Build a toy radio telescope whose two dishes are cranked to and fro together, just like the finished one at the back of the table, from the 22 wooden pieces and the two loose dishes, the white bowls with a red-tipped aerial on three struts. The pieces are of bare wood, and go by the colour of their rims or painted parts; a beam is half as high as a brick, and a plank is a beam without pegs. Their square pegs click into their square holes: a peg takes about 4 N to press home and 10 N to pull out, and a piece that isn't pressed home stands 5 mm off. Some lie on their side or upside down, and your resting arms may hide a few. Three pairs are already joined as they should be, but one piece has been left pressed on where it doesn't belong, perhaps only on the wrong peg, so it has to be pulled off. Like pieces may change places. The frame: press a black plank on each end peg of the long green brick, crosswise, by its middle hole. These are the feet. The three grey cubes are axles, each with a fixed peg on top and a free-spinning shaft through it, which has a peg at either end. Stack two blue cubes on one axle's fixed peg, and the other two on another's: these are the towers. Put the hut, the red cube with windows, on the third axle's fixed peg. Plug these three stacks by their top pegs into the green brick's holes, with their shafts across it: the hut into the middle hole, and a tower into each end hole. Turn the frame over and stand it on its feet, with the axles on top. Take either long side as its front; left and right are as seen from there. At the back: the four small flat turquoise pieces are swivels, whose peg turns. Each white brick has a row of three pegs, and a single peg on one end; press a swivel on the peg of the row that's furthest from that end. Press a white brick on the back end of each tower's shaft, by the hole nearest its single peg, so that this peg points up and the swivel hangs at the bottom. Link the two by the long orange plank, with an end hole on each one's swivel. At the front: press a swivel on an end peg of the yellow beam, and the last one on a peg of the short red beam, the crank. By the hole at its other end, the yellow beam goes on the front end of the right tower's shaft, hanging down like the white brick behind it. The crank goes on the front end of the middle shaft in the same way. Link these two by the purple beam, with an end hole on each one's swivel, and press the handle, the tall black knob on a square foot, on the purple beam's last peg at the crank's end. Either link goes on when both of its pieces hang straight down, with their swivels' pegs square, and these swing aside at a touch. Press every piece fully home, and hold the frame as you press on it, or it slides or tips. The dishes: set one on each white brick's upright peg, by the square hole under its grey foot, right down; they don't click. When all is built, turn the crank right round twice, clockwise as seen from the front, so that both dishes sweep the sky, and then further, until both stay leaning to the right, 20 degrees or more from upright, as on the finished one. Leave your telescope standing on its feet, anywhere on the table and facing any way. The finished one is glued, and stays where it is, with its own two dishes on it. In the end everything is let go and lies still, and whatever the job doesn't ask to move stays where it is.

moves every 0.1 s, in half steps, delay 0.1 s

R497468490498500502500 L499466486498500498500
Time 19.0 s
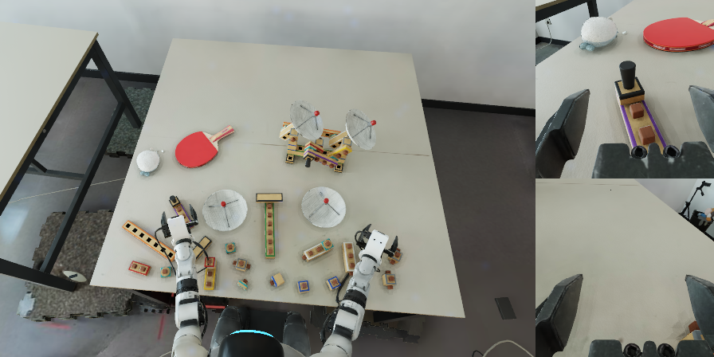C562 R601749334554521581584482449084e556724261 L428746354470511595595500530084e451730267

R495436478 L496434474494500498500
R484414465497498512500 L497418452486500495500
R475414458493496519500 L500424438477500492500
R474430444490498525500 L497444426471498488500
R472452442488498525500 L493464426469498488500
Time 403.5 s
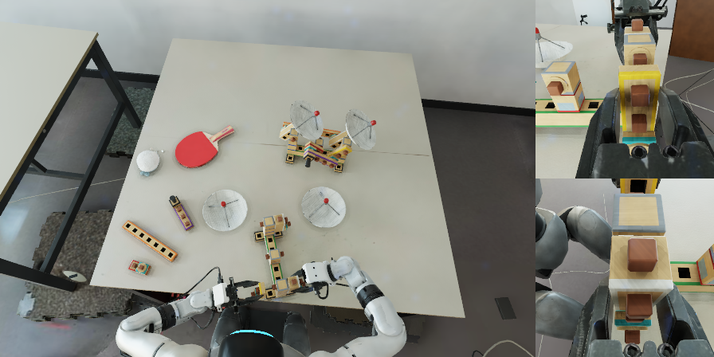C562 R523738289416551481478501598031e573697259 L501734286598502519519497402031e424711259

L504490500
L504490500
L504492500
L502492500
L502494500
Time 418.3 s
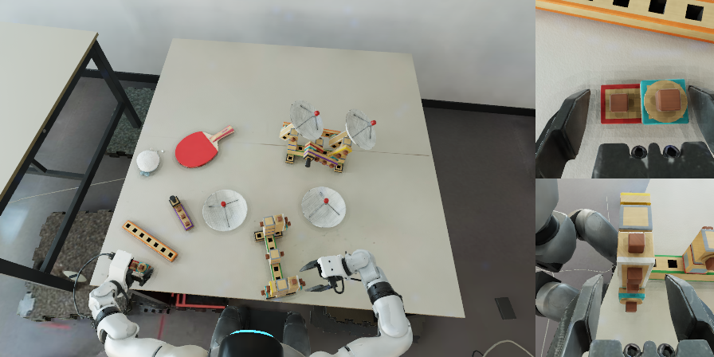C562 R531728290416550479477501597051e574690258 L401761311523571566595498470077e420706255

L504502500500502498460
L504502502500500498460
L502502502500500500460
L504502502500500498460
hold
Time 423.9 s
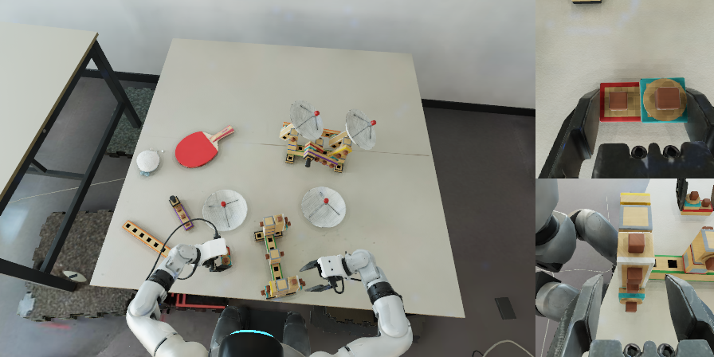C562 R531728290416550479477501597051e574690258 L474759316569571514522498402063e430706270

hold
hold
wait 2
L500506500
L500512500
L498518500
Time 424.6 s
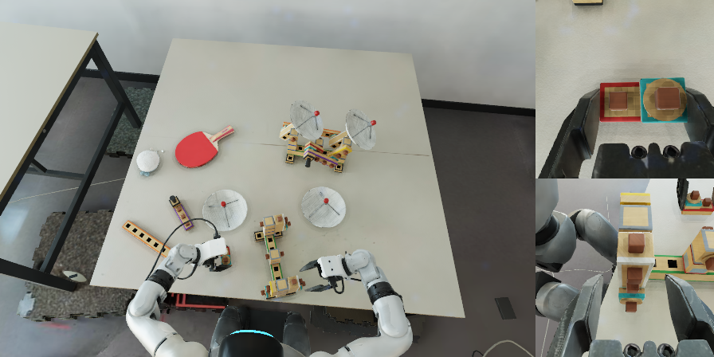C562 R531728290416550479477501597051e574690258 L474758316569571514522498403063e430706270

L498522498
L498516496
L500512496
L502508494
L500508494
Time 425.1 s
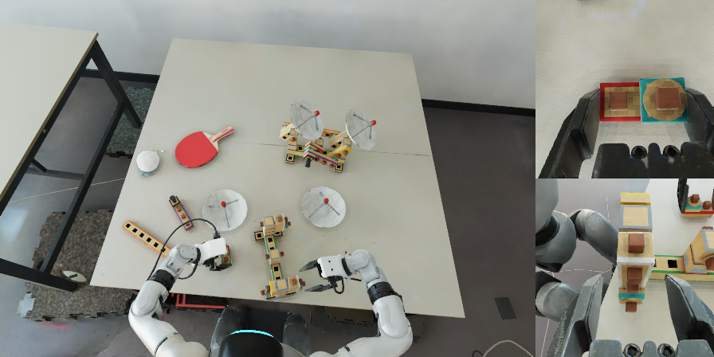C562 R531728290416550479477501597051e574690258 L473760317569571516523499403063e430708271

L499508492
L501508492
L502506494
L500504496
hold
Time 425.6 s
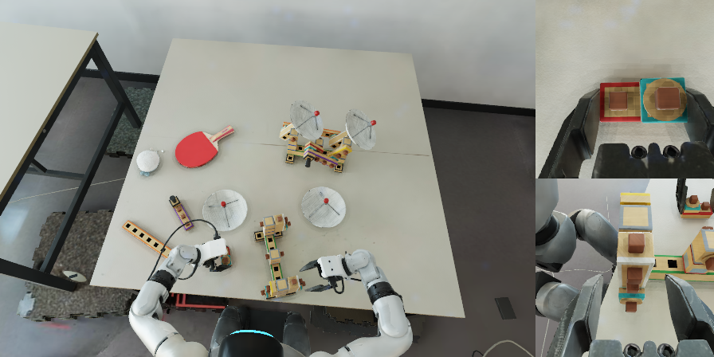C562 R531728290416550479477501597051e574690258 L473761317569571515523499403063e431708271

hold
hold
hold
L500500500500500500521
L500500500500500500521
L500500500500500500517
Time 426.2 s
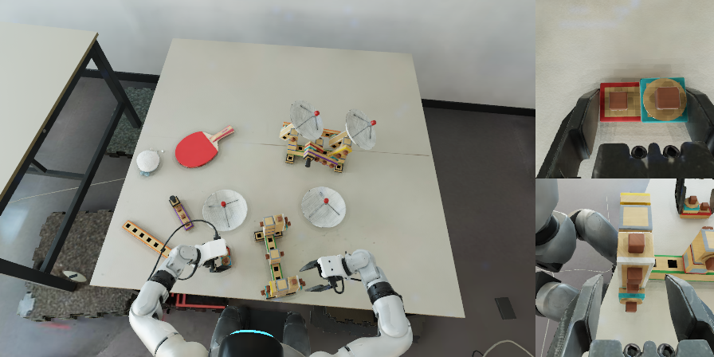C562 R531728290416550479477501597051e574690258 L473761316569571515522498403073e430708270

hold
hold
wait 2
L490480497
L478460496
L474440494497498510500
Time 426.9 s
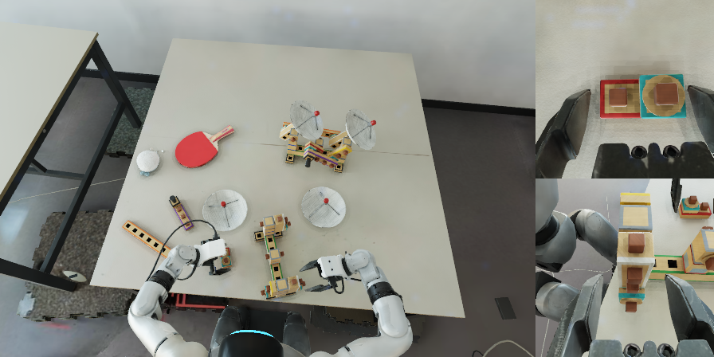C562 R531728290416550479477501597051e574690258 L472760316568572514522498402082e430707270

L482428497495500518500
L488440495492500529500
L495462492488500535500
L497482492487498541500
L496492496487496543500
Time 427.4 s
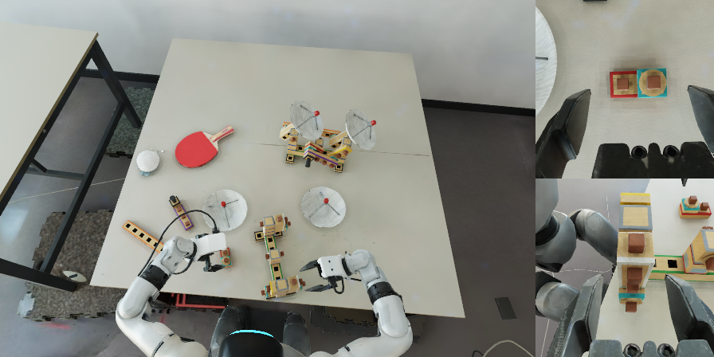C562 R531728290416550479477501597051e574690258 L469747316555583511521499402082e428696271

L500496498489498543500
L498494500489498545500
L498492502491498545500
L494494500491496545500
L494496502491496545500
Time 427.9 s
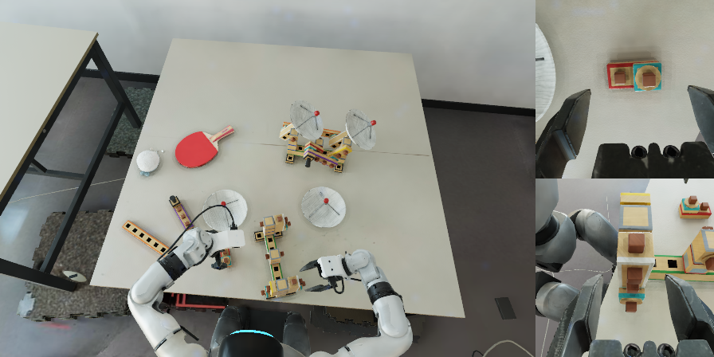C562 R531728290416550479477501597051e574690258 L472745315527596503520498402082e436691279

L494498504491496545500
L488508507494494532500
L488514507499494518500
L490514507501494510500
L494512506503498508500
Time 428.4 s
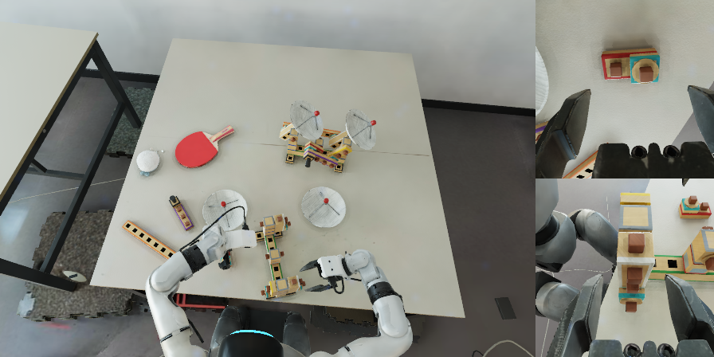C562 R531728290416550479477501597051e574690258 L472747315504600497521496402082e445689284

L495512508503498508500
L497514508502498506500
L497508508
L495502508
L495498508
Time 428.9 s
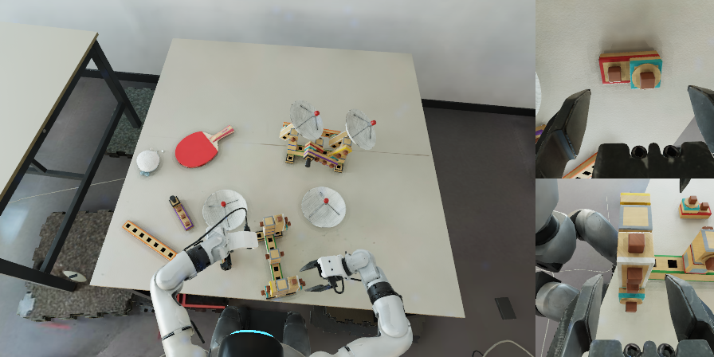C562 R531728290416550479477501597051e574690258 L472750315501600496522496403082e447691285

L496498506
L496498506
L496496506
L498496506
L498498504
L498498502
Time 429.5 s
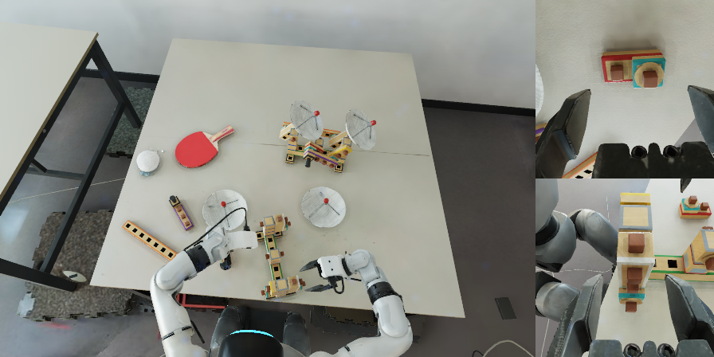C562 R531728290416550479477501597051e574690258 L472750315501600497523497403082e447691285

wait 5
L500520502
L498536502502500502500
L498538502
L500532502
L502528502
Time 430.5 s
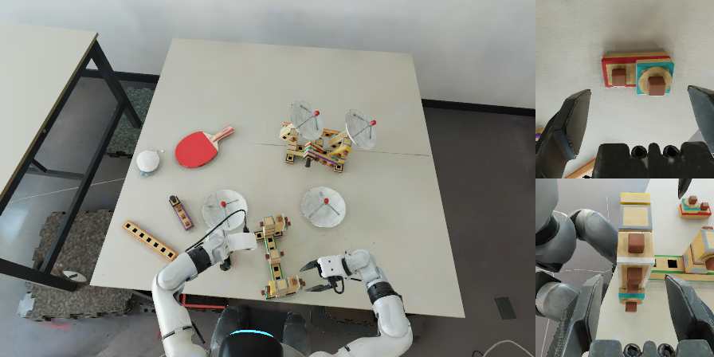C562 R531728290416550479477501597051e574690258 L471754316499600498523499403082e447694285

L502526502
L504522502
L504516500
L504516500
L504516500500502500500
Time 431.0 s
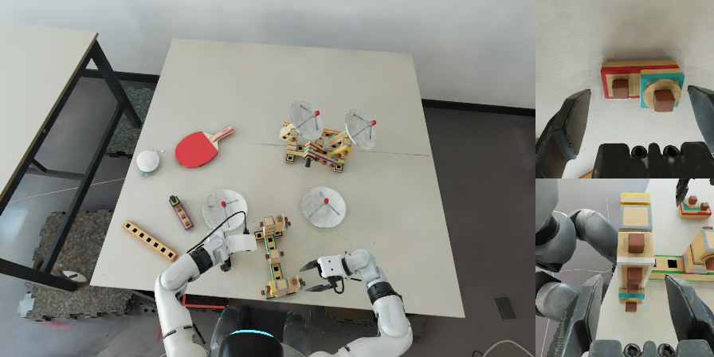C562 R531728290416550479477501597051e574690258 L471759316499600499523499403082e448697285

L502518500
L502518498
L502512498500502500460
L502508498500502500460
L502504498500500500460
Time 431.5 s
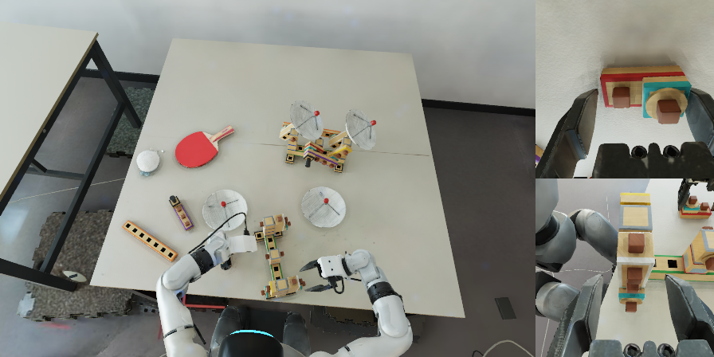C562 R531728290416550479477501597051e574690258 L471761316499600500523500403066e448698285

L502504498498500500460
L502504496498500500460
L502504496498500500460
L504504496
L502504498
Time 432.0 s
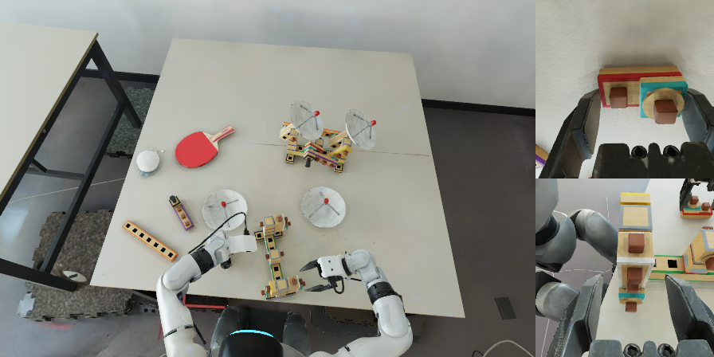C562 R531728290416550479477501597051e574690258 L471761316498600499523500403063e449698285

L502504498
L502504498
L502504498
L502504496
L502504498
L502504496
L502504498
L502504498
L502504498
L502504496
L502504498
R495482514501500492488 L504476496502504496490
R490464527503500484488 L506448498506506494490
R488462535502500476493 L516442493513516487490
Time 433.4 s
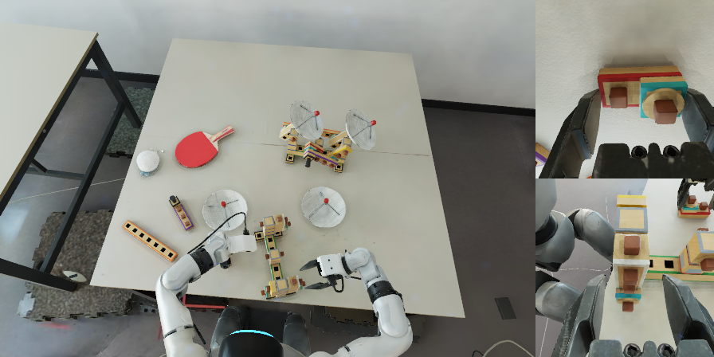C562 R530726292417553480477500597043e573689259 L470760317498600501522501402063e447698285

R488468535500502474500 L520450495523520482490
R490478537500502474500 L528470492527528478490
R491484539502504474500 L530480494528528476490
R493494541504504474500 L534484496530530476490
R493498541504504474500 L528484498532528476490
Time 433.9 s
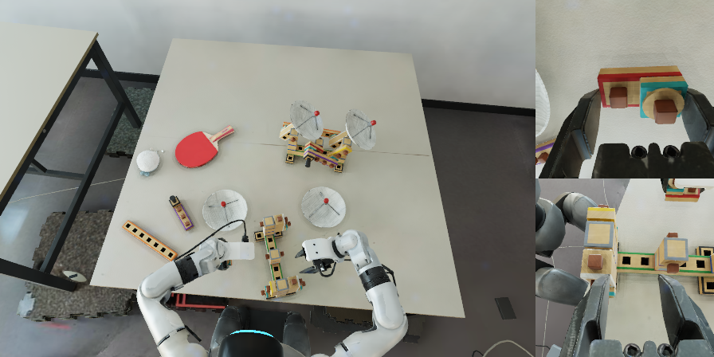C562 R526719300428567482476501597040e569683265 L473753315512598516508516402063e438694280

R495508540504504472500 L532482498532530476490
R497512540504504472500 L530482500535530478490
R495522540504504474500 L530482500535530478490
R493532541504504474500 L526482500535528478490
R494542536504504478500 L528480500534530476490
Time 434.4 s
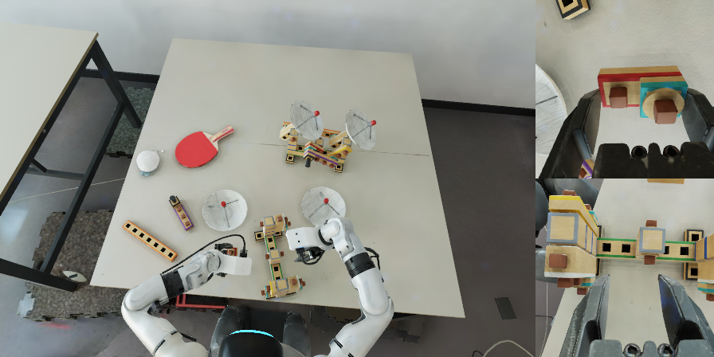C562 R523722308443580483476503597040e562681272 L477752314532589533493537408063e430696273

R496546532505504480500 L528480498534530476490
R499540520505504488500 L528480498535530478490
R499534510504502494500 L526482498535528478490
R502518504 L524484496533528480490
R500508502e494492502 L518488495533528480490
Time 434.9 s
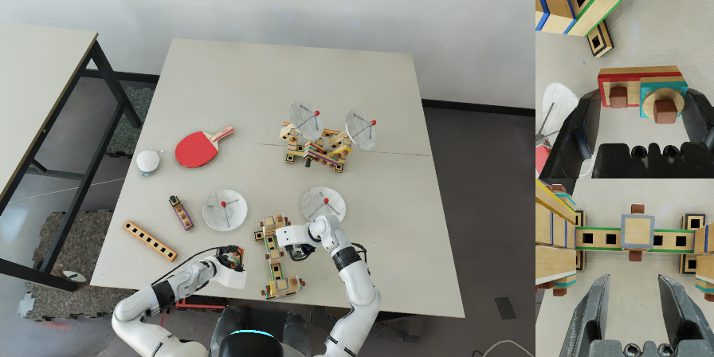C562 R521730312450586486478503598040e557684276 L482749313554571545483561423063e425698267

Re494488500 L518486495533528480490
L518488493531528480490
L518488493531528480490
L517490491531528480490
L517490491531528480490
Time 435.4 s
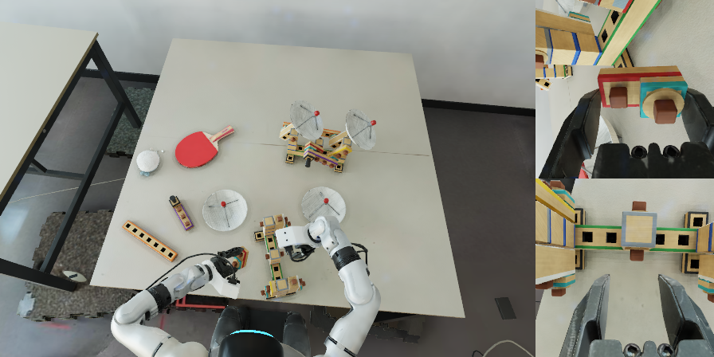C562 R521731312451586486478504597040e556683276 L486747313573550547481580444063e424701265

L517492489531528480490
L515492489531528480490
L513492491529526480490
L513492491529526480490
L511492491529526482490
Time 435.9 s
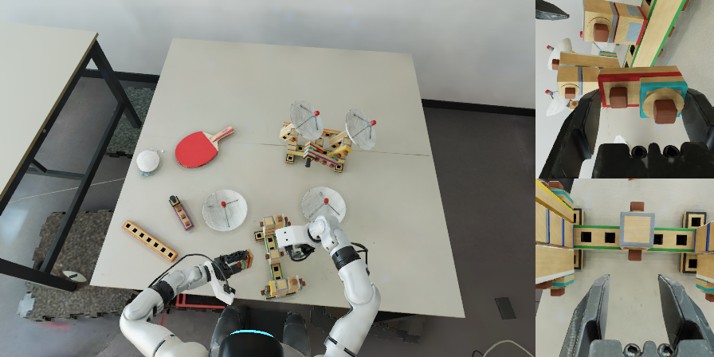C562 R521731312451586486478503598040e556683276 L491746311588527539485594469063e427707267

L510492493531526482490
L512490493531526480490
L514490497527520482490
L510492501521514489490
L512492501517512491490
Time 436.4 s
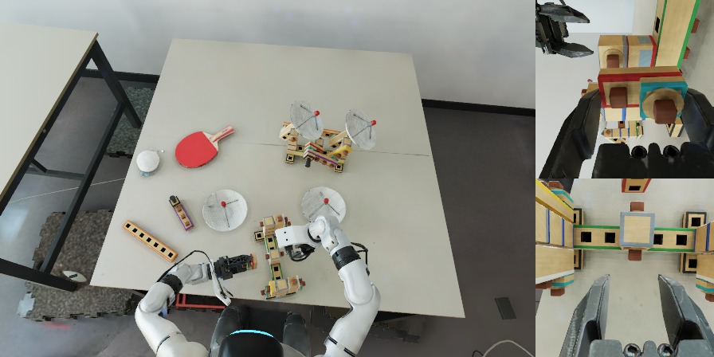C562 R521731312451586486478503598040e556683276 L494745308597507524495600492063e433712271

L506494504512508493490
L504498502506504496490
L502498504
L506496504
L508496503
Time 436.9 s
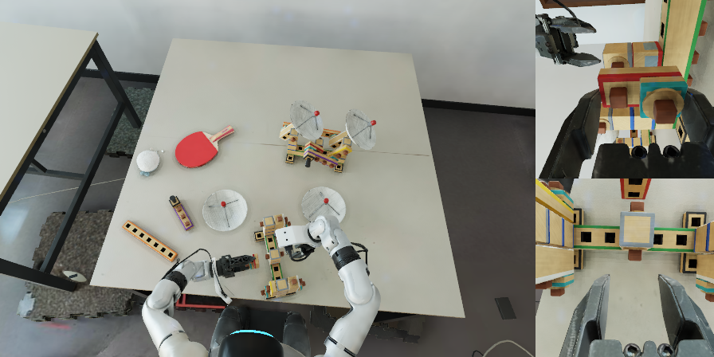C562 R521731312451586486478503598040e556683276 L496744308598501519499600499063e437714273

L506496506
L508496505
L506494506
Re496490500 L502494506
Re496490500 L500494506
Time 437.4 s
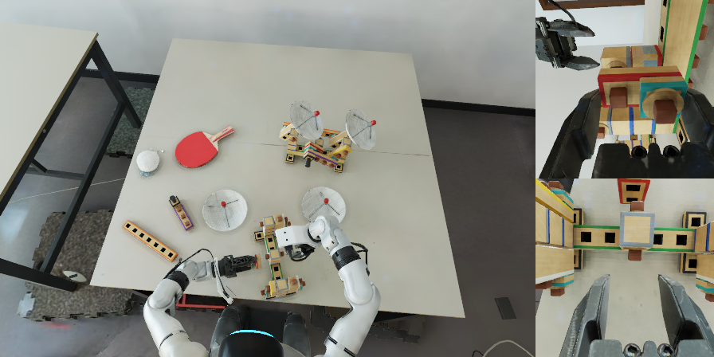C562 R521731313451586486478503597040e556683276 L498745308598502519499600499063e437714273

L500494506
R502504498 L500494506
L500494506
L498496504
hold
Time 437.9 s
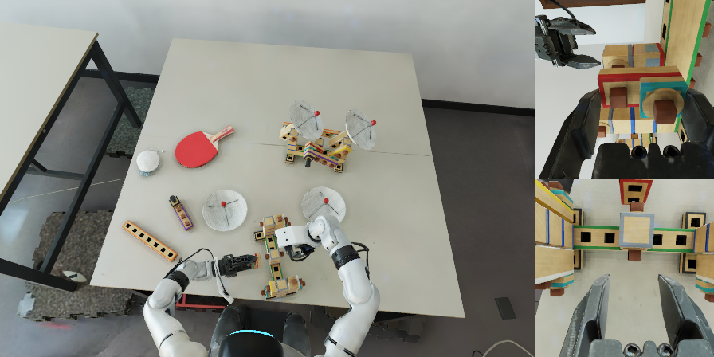C562 R521731312451586486478503597040e555682276 L498744309598501520499600499063e437714274

hold
hold
hold
hold
R494516500500502498500
R490530501
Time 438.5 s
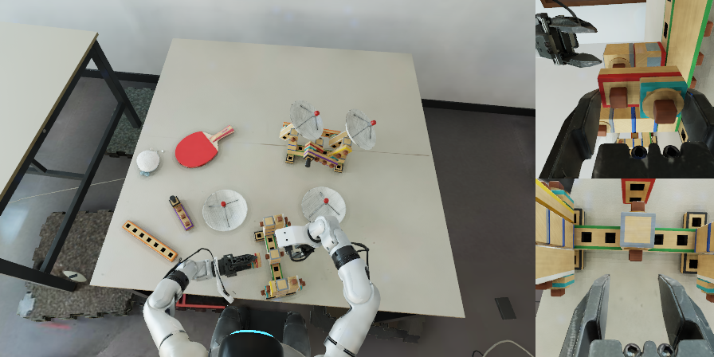C562 R521731312451586486478503598040e555682276 L498744309598501520499600499063e437714274

R490532499500502498500
R494532498502502496500
R494528498
R494528498
R496524498
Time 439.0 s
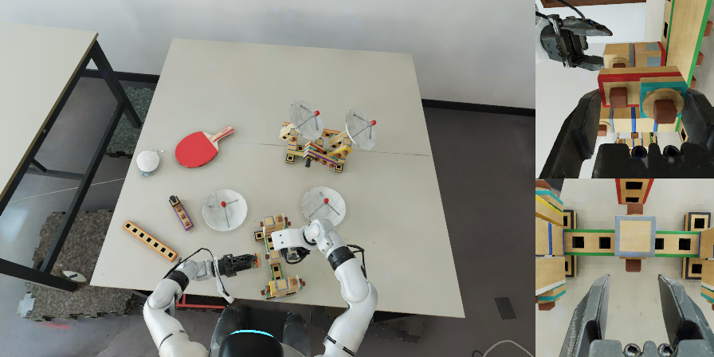C562 R519736312451587488480502598040e555684277 L498744309598501520499600499063e437714274

R498518498
R500516500
R498518500500502498500
R498520500
R498518500
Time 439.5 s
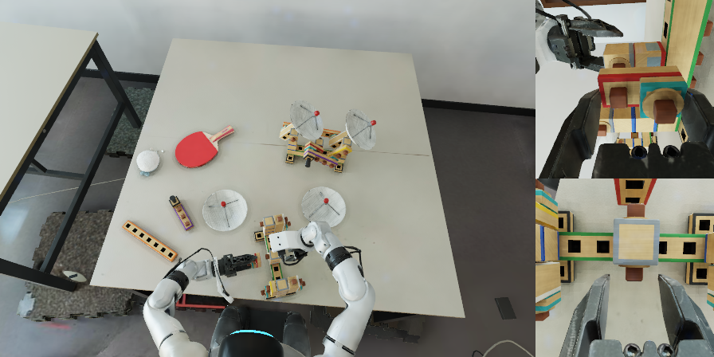C562 R517740312451587488480502598040e554685278 L498744309598501520499600499063e437714274

R500512498500500496460
R502508500502500496460
R504506498500500496475
R502504500500500498487
R502504500500500498487
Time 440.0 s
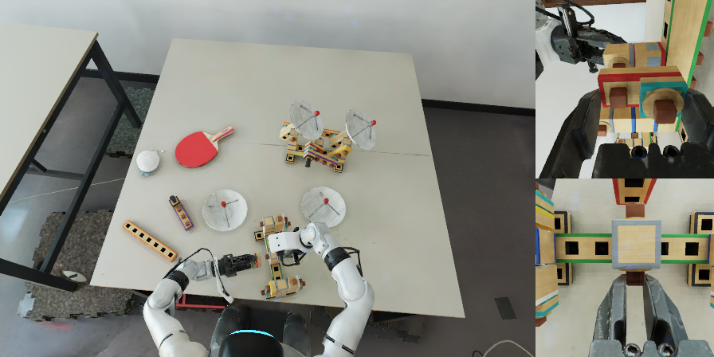C562 R517741312452587489481502598013e554686278 L498744309598501520499600499063e437714274

R502504500500500498487
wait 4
L502498502504500502490
L502498502510500501490
L506498504510500501490
L508500503506500502490
L510498503
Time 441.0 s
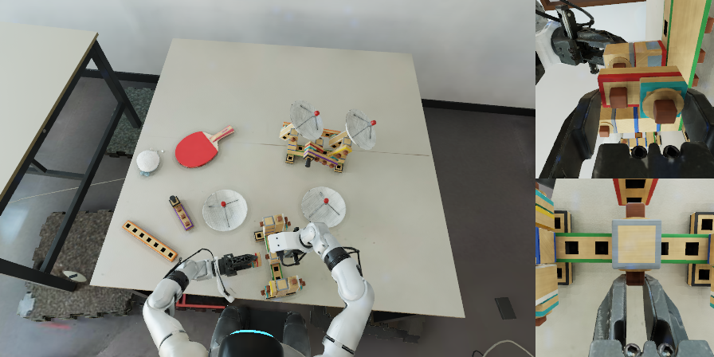C562 R517741312452587489480502598013e554686278 L498744309598501520499600502063e437714274

L512498501
L512496503
L514496503
L510496503
L506496504
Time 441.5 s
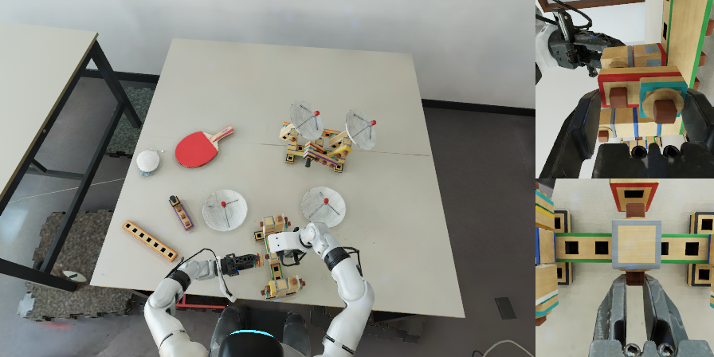C562 R517741312452587489480502598013e554686278 L500744309598502520498600503063e438714274

L504496504
L504496502
L504496502
L504496502
hold
hold
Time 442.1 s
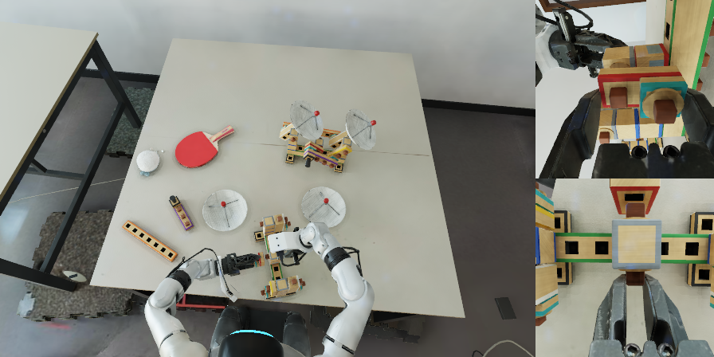C562 R517741312452587489480502598013e554686278 L500744310598501520498600503063e438714274

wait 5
L502500502
L504500502
L504500502
L504500502
hold
hold
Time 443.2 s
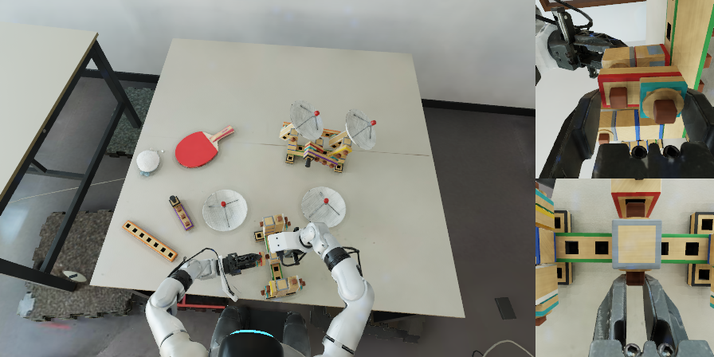C562 R517741312452587489480502598013e554686278 L501744310598501520498600503063e438714274

hold
hold
L496498500
L494498500
L496498500
hold
L498500500
L500498500
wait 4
L502500502
L504500502
L504502502
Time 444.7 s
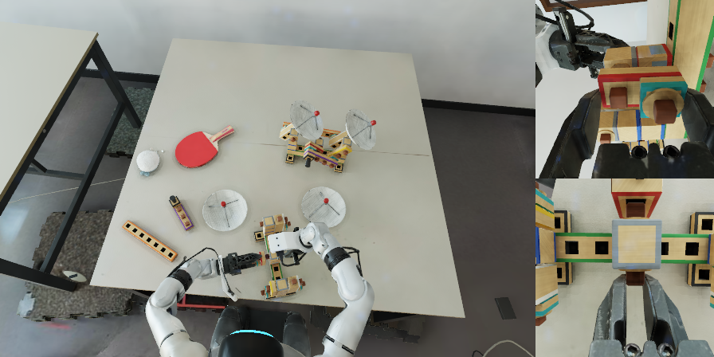C562 R517741312452587489480502598013e554686278 L501743310598501520499600503063e438714274

L506502502
L506502502
L508502501
L506500502
L506500500
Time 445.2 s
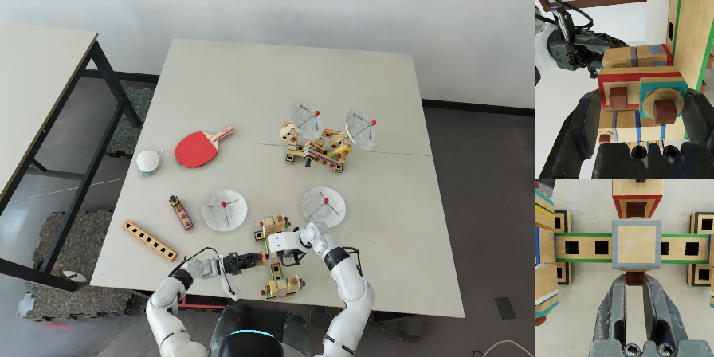C562 R517741312452587489480502598013e554686278 L502743310598501520498600503063e439714275

L504500500
L504500500
L504500500
hold
hold
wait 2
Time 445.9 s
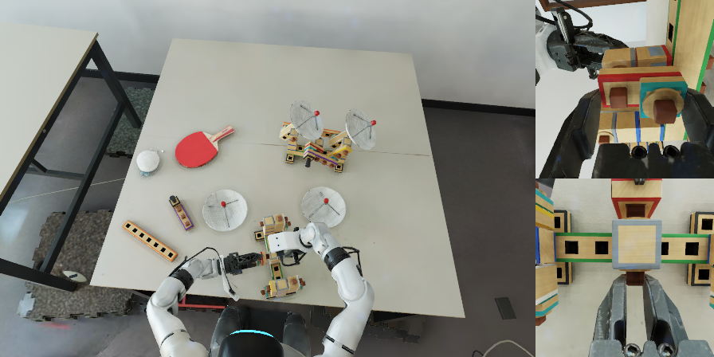C562 R517741312452587489480502598013e554686278 L502743310598501520498600503063e439714275

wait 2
L492500499
L484500497
L482500495
L478500496
L476504494
L476506494
L482508495
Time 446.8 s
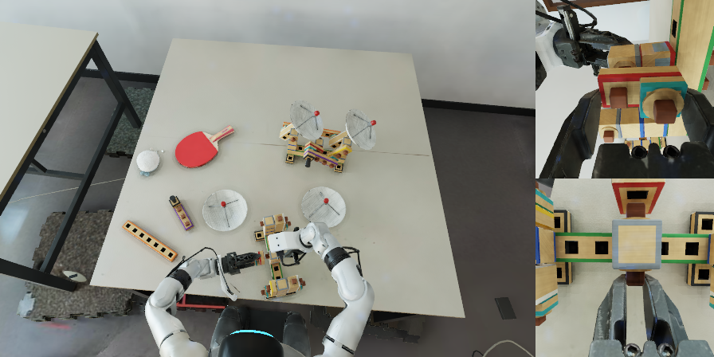C562 R517741312452587489480502598013e554686278 L500742310598499520500600504063e438714274

L488508495
L492510497
L496508498
L494510498
L492508499
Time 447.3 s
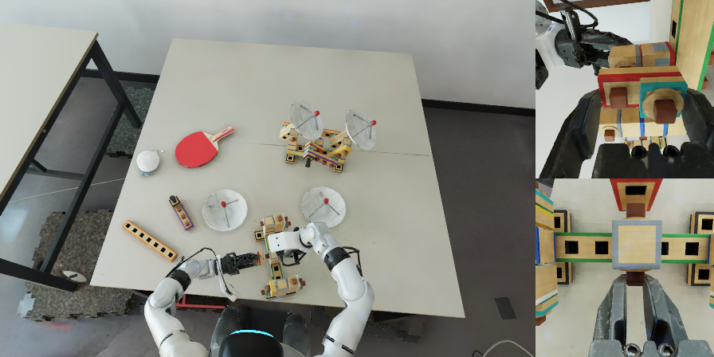C562 R517741312452587489480502598013e554686278 L500742310598499520500600504063e438714274

L492508501
L492508501
L490508501
L492506499
L494504498
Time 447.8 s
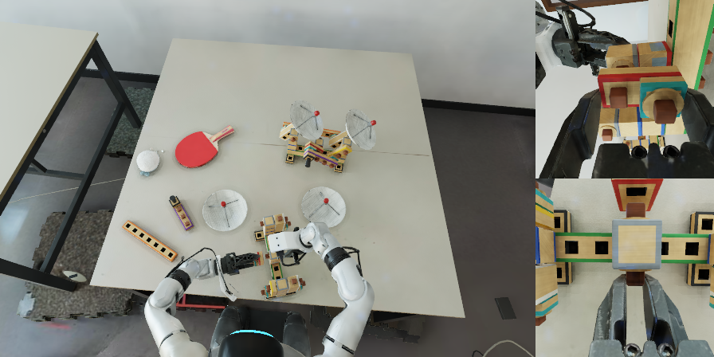C562 R517741312452587489480502598013e554686278 L500743310598500520499600504063e438714274

L496502498
hold
hold
hold
hold
